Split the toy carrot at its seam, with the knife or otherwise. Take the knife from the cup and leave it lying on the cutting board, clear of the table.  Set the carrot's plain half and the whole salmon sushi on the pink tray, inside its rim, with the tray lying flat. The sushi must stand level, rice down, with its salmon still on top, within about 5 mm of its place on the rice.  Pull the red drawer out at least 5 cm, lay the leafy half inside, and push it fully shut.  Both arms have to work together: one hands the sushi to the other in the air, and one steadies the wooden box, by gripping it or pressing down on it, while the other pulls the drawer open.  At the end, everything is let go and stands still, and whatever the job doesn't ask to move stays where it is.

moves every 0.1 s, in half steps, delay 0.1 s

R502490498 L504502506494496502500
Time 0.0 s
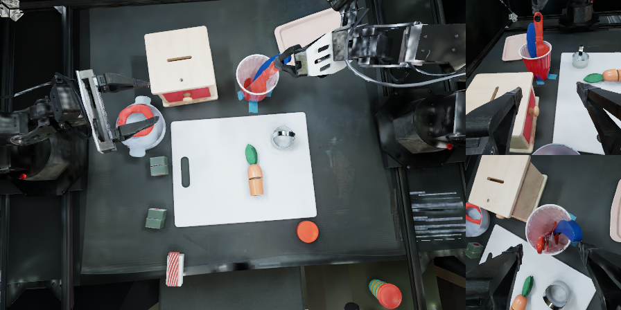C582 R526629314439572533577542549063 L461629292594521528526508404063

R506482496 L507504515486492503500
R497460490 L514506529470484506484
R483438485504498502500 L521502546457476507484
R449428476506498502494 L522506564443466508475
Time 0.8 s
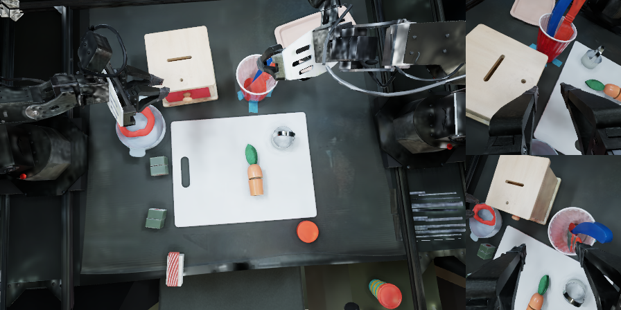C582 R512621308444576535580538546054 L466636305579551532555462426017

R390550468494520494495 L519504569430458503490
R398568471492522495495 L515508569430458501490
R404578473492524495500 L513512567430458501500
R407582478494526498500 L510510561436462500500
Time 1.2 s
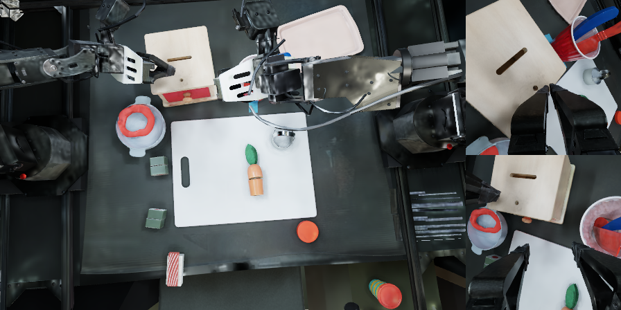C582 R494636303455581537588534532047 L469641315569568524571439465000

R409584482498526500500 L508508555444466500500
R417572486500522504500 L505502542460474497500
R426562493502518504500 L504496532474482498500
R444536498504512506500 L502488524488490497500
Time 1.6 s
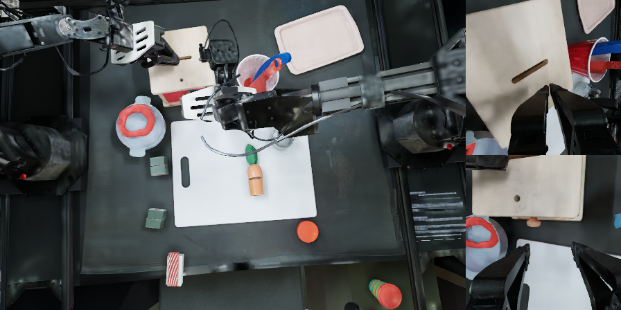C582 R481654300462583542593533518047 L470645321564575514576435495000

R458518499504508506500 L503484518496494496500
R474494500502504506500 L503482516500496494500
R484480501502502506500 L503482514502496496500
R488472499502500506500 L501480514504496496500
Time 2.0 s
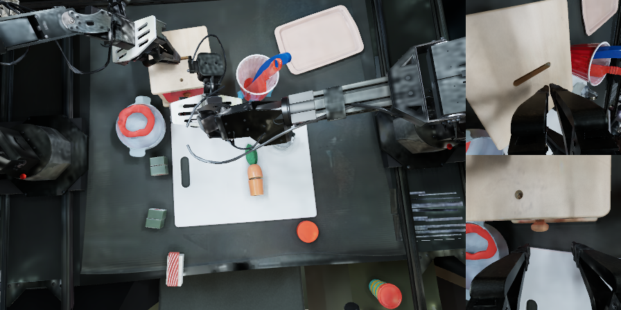C582 R477660300464582544593532515047 L470645321564575513576435499000

R488470499501500508500 L501482514
R490472499502500506500 L501482512
R490472497502500506500 L499484508
R494474498 L500490504
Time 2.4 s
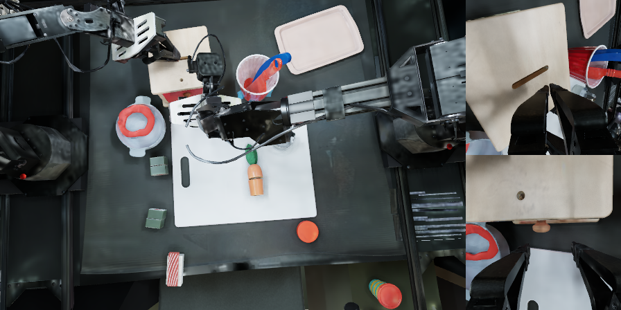C582 R476659300464582544593533516047 L470644323565575515576435499000

R494478500 L500494502
R496482500
R496482500
R498486500
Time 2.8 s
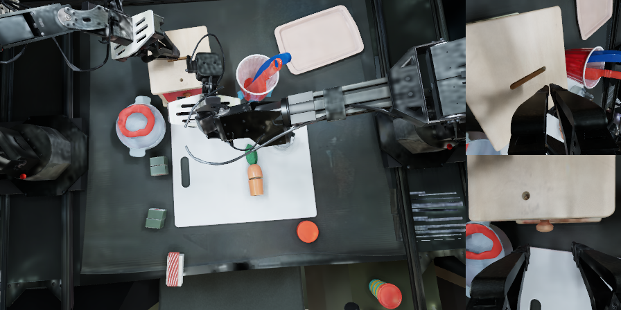C582 R476657300463581545593534516047 L470643323565574515575434499000

R500492500
hold
hold
hold
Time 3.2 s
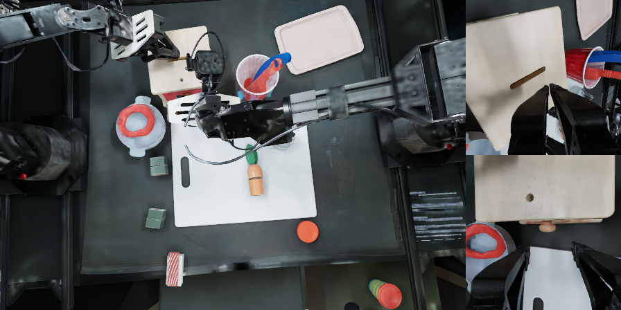C582 R475656300462581545592535516047 L470643323565574515575434499000

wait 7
R495512508 L500504500
R489522517 L500512500
R478540531 L498526500
R473562542 L496542496498502502500
R479560541 L494552494
R486548531 L492552495494500504500
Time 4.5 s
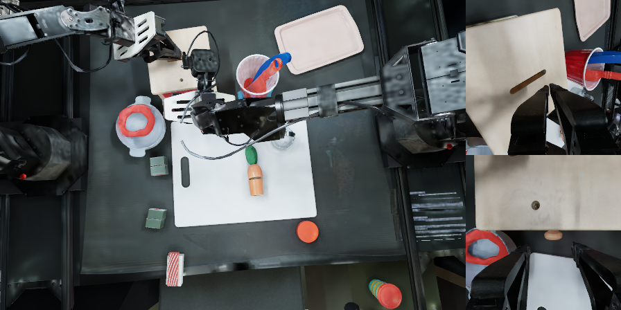C582 R472661304461581544592536515047 L471646324567573516574433497000

R493532518 L492542495496500504500
R497524512 L490534495
R499520508 L492526493
R498520506 L492522493
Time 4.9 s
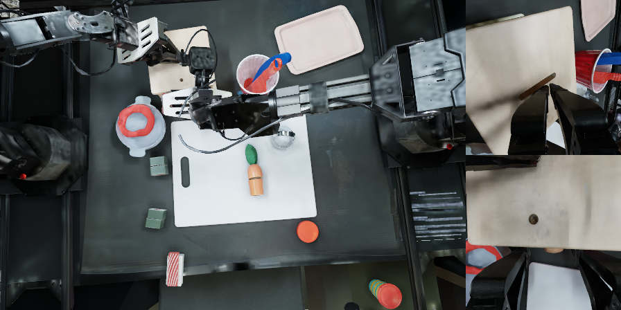C582 R471662305461581544592536515047 L471649324567573515574433498000

R500520506 L492520493
R502516506 L492520493
R500510506 L492518493
R500504504 L490518493
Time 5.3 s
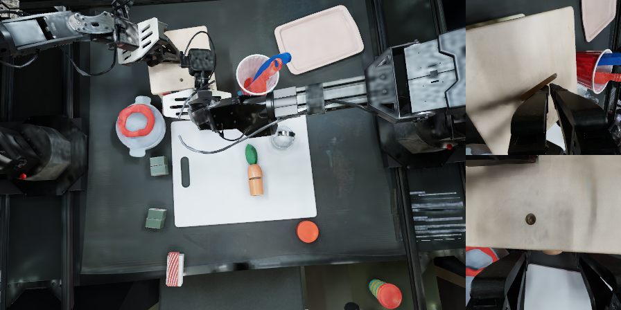C582 R471665306462581545592535516047 L471649324567573515574433498000

R500502504500500500460 L492516493
R500502502500500500460 L492516493
R500502500500500500467 L492514495
R500500500500500500477 L494514494
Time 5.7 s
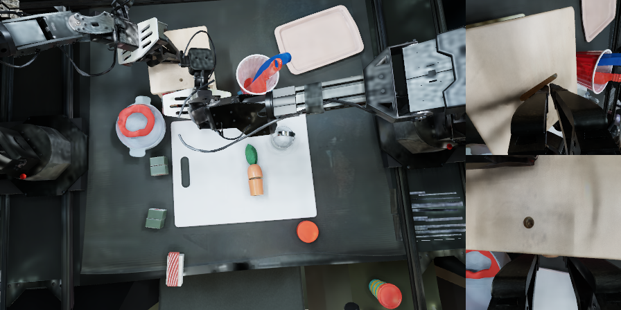C582 R470665306462581545592535516024 L471649324567573515574432499000

R500500500500500500477 L494514494
R500500500500500500477 L494514494
R503500492 L492516493
R503500484 L494514494
R504500464 L494514494
R508500448 L494514494
R511498425 L494514494
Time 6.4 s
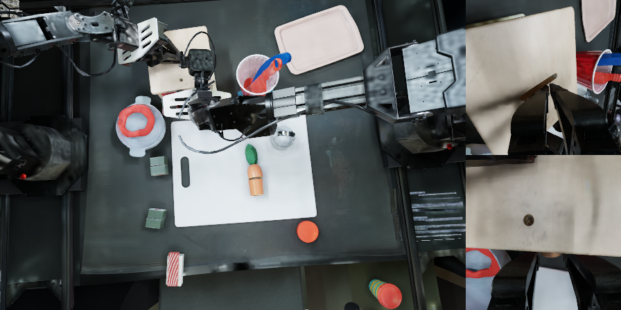C582 R471665304462581545592535515024 L471649324567573515574432499000

R514500411 L494514494
R516500407 L494514494
R517500405 L494514494
R518500415 L494514494
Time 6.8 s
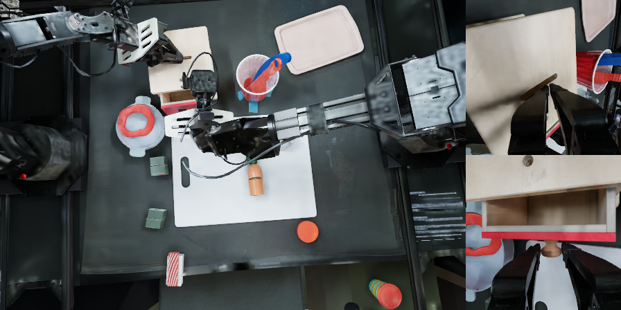C582 R472665292462581546593535515024 L471649324567573515574432499000

R515500425 L494514494
R514500445 L494514494
R511500461 L494514494
R508500474 L494514494
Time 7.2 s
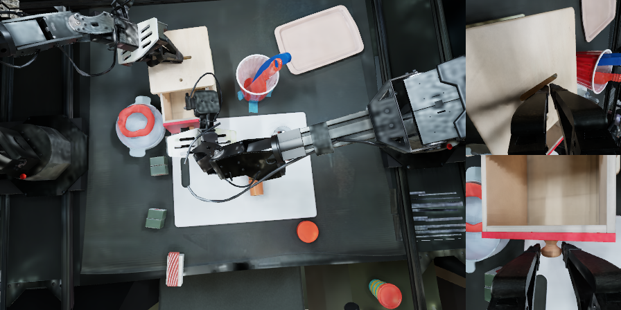C582 R473665284462581545592535515024 L471649324567573515574432499000

R507500478 L494514494
R507500480500498500515 L494514494
R507500480500498500515 L494514494
R507500482500498498513 L494514494
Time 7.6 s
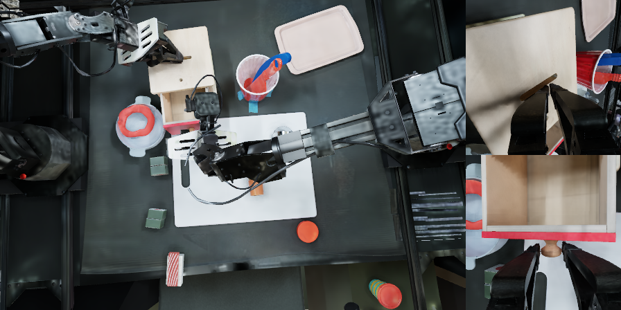C582 R473665283461580545592535516036 L471649324567573515574432499000

R509500489 L494514494
R506500494 L494514494
R504498496 L494514494
L494514494
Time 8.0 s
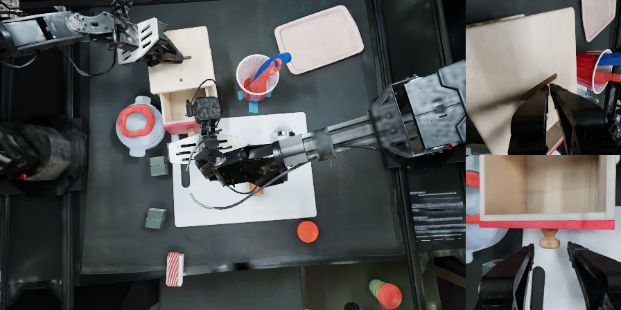C582 R474666282462581545592534516037 L471649324567573515574432499000

R504488494 L495504492498502504514
R507478490 L495494490496502504505
R521456483500494494500 L494472474492504501505
R532438476503488488500 L495452458488506501500
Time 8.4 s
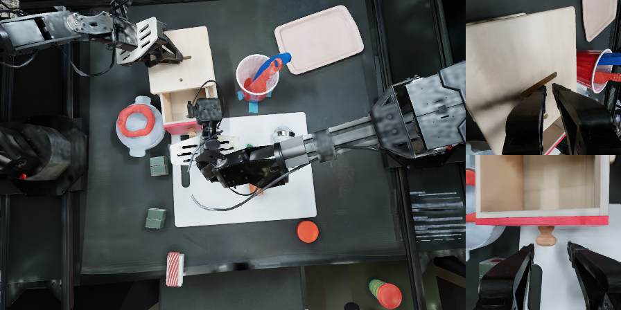C582 R476664280464582545593532517037 L469649322565575513575434501003

R547426481504476472500 L493436429482508501513
R559424488507468460500 L489434405476510502511
R562428506505458450505 L486460379467512508517
R557428520506452448505 L481486364463514513512
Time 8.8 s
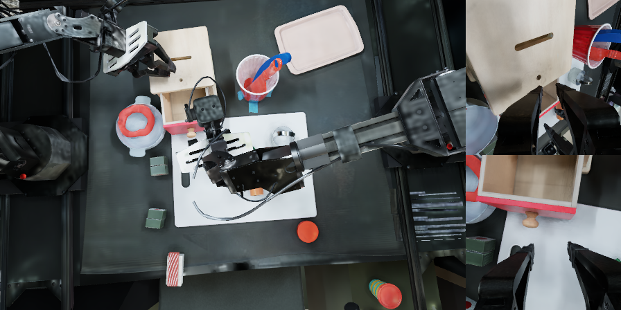C582 R487654278475587543592507538039 L466640308563577499577437510020

R550434537502448448505 L480516354460516521517
R542440553500448448500 L480532352460518525511
R540442561497446450500 L486536353464520528516
R538442561495444452500 L492540351466522530511
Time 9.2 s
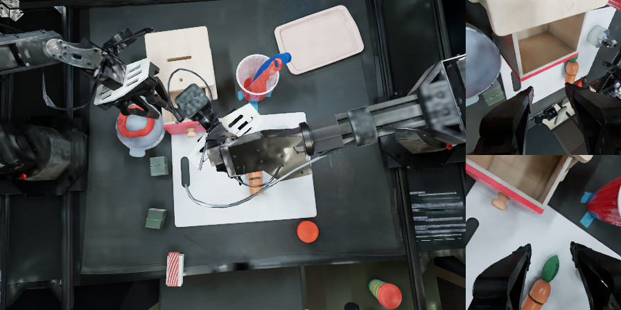C582 R496646285493592539569476569044 L463644284551582475586451516041

R538444559491442455500 L498540350472524532515
R540444561489442455500 L502538350474524532510
R540446561485442457500 L508532350478524531511
R540446561483444457500 L512526350480522529506
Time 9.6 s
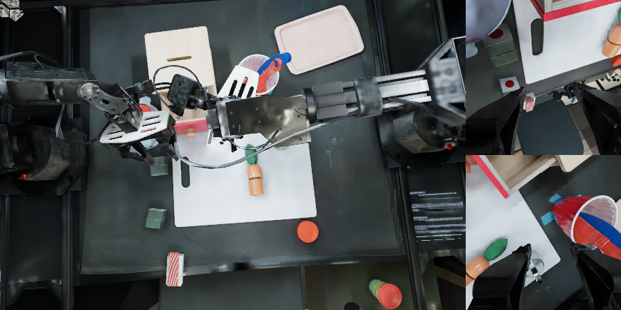C582 R504639295508593535526464590044 L462652259529585456596472510058

R542446559477444458500 L514524349484520525500
R546448559475442460500 L512524348486518523500
R542452553474450466500 L510526348488514523500
R539458547474456470500 L510526348489512521500
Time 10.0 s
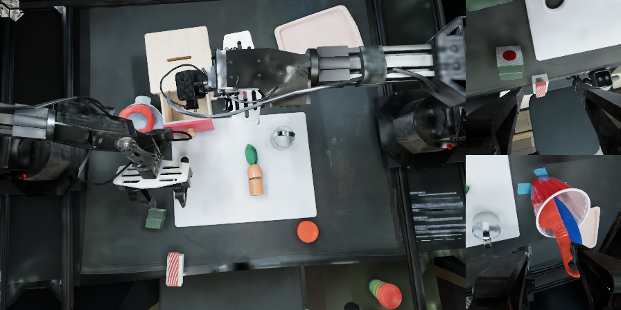C582 R513632305523593528481476595044 L463658233510584447599489501061

R528466532479470479500 L509524362491510517500
R518474523485480487500 L505522376491508515500
R507482513492490497500 L504512408493504510500
R500486506496496502500 L503504432496502506500
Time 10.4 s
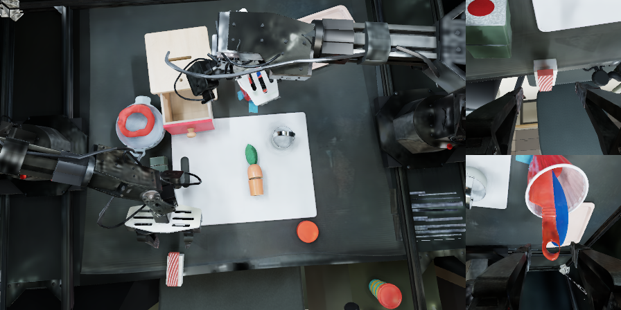C582 R517629309530592524464488592044 L464664213499582443600499496061

R498488502 L503498458
R496492502 L504492476
R496492504 L503490486
R496492504 L503488488
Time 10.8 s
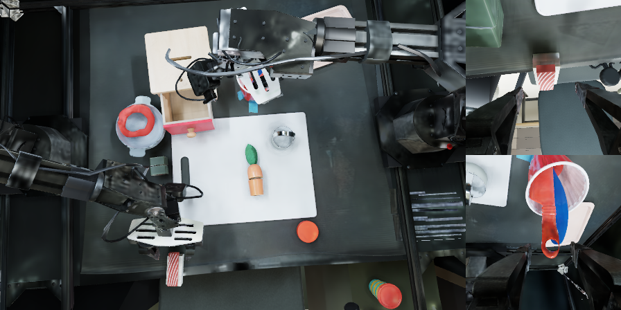C582 R517628309530592524463488592044 L464665210497582443600500495061

R496492504 L503488488
R498494504 L501490488
L501492490
L499494492
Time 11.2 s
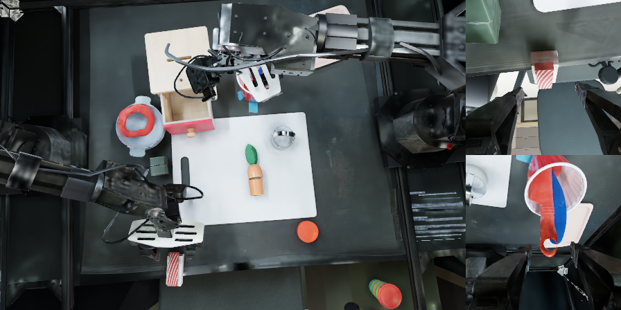C582 R517627310529593523463488592044 L464664209498582443600500496061

L500494496
L500496498
L502496500
L502496500
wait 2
R504510500 L498508496
R506518504 L501518492
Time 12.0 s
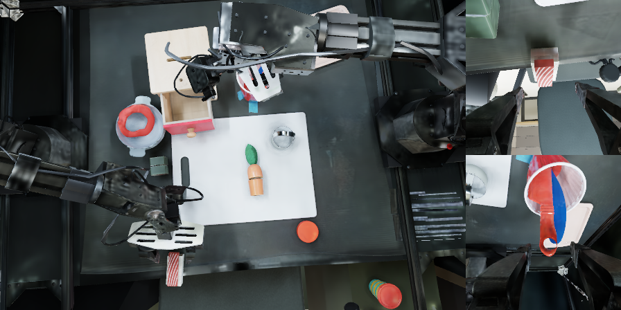C582 R517627310528593523463488592044 L464664208498582442600500496061

R511542509 L497538482
R519564513 L494560476500500502500
R519566513 L492566477
R519560513 L487562481
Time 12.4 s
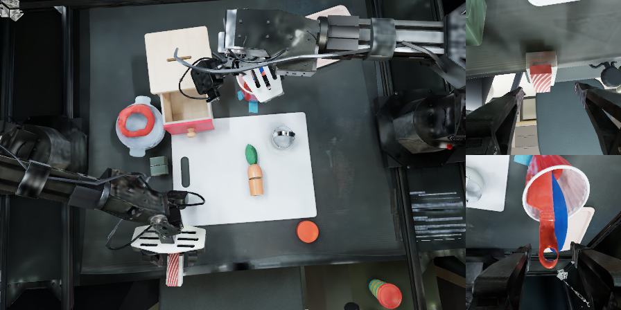C582 R518635312528593523463488592044 L465670204499581442600499497061

R516544507 L489548489
R512530505 L488536495
R508518503 L488524499
R508512501 L488518503
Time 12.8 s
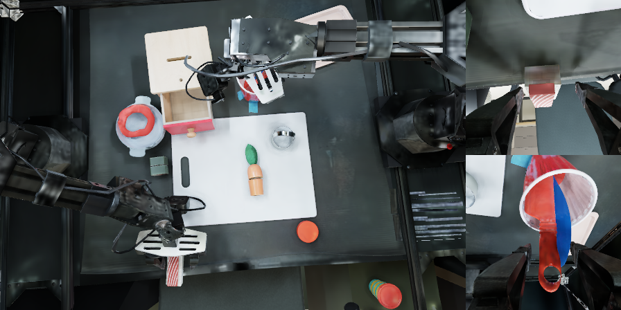C582 R520639313528593523463488592044 L465674202499581441600499497061

R506508500 L488516503
R506508500 L488516505
R506508500 L488516505
R506508500 L488516503
R506508500500502496460 L492512503502500504460
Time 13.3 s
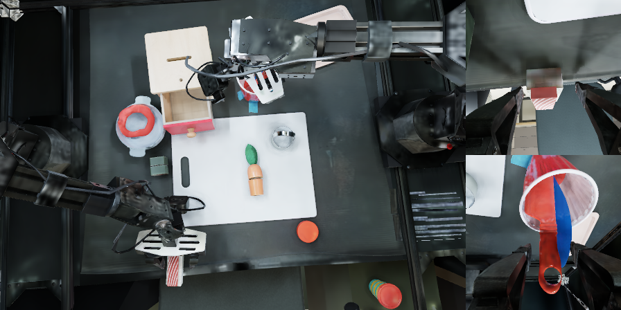C582 R520640313528593523463488592044 L464675202498581442600500497061

R504506500500502496460 L496508502502500502460
R502504500500500498470 L496504502500500502460
R502504500500500498478 L498502502500500500465
R502504500500500498478 L498502502500500500465
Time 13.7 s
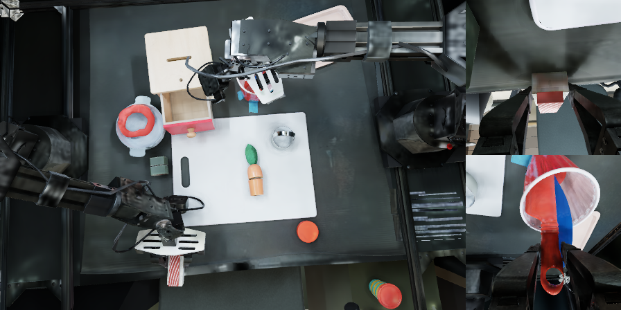C582 R520640313529593523463488592022 L464676202498581442600500497036

R500504500500500498478 L498502502500500500465
R502494500 L498490500
R504482500 L500480500
R508456503 L505454512500492500490
